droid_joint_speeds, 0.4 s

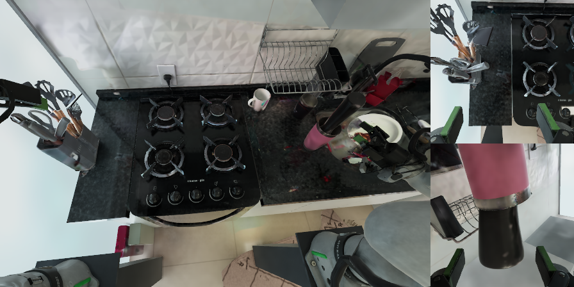R joints -42 36 -20 -135 82 70 21, 392 -588 343, 74 67 12, -68 71 18, 85. L joints 0 -63 -11 -160 -7 126 -5, 347 348 591, 47 1 -88, 3 -100 1, 85. Camera 72 1 901, 47 -9 -88, -10 -99 5

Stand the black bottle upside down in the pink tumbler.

done
